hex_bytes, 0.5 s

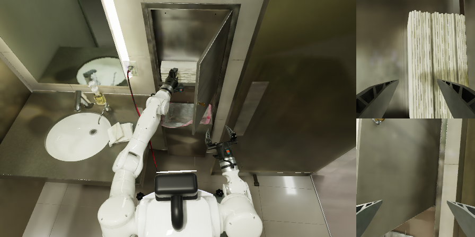R 179 890 535, -21 -20 96, 98 -8 20, 84. L -25 866 900, 31 19 93, -2 98 -19, 61. Camera 1101, -1 83 56, 100 2 0

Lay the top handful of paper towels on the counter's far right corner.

80080080080080080002582D8258A67D77AE86D4AC
